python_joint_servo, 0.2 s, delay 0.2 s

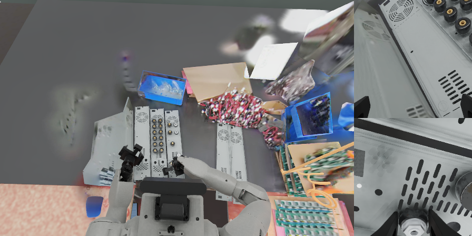R joints -29 -34 70 107 48 -43 84, 371 -27 24, 0 0 -100, 93 38 0, 30. L joints -25 11 1 -129 -32 46 28, 444 258 164, 78 1 -62, -32 -85 -41, 90. Camera 64 0 1345, 46 0 -89, 5 -100 2
right.servo_j([-0.501, -0.602, 1.220, 1.868, 0.846, -0.751, 1.470])
right.gripper.move(0.030)
left.servo_j([-0.438, 0.189, 0.023, -2.256, -0.561, 0.807, 0.485])
left.gripper.move(0.090)

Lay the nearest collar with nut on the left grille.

right.servo_j([-0.510, -0.606, 1.217, 1.882, 0.849, -0.757, 1.489])
right.gripper.move(0.041)
left.servo_j([-0.445, 0.187, 0.026, -2.255, -0.558, 0.800, 0.483])
left.gripper.move(0.089)
